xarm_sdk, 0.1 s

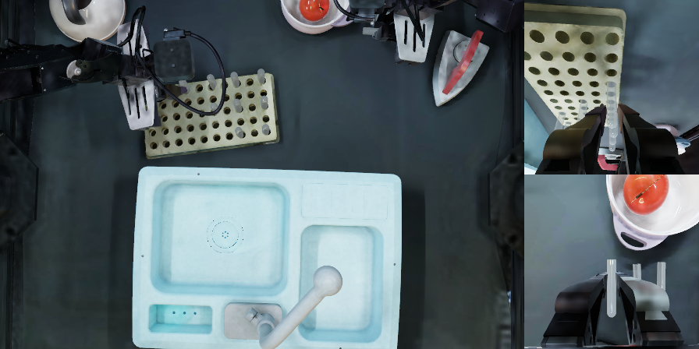R 272 -183 46, 2 34 -94, 100 -5 0, 9. L 175 133 68, 7 -51 -85, 99 14 0, 8. Camera 3 1 875, 4 0 -100, 1 -100 0
right.set_servo_cartesian([272.0, -183.2, 45.7, 179.8, -19.7, 87.1])
right.set_gripper_position(123)
left.set_servo_cartesian([175.0, 132.6, 67.5, -179.8, 31.3, 98.3])
left.set_gripper_position(118)

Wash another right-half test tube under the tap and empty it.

right.set_servo_cartesian([251.2, -188.8, 120.6, 177.9, -20.8, 87.5])
right.set_gripper_position(0)
left.set_servo_cartesian([174.6, 133.0, 64.0, -179.8, 31.2, 98.2])
left.set_gripper_position(0)
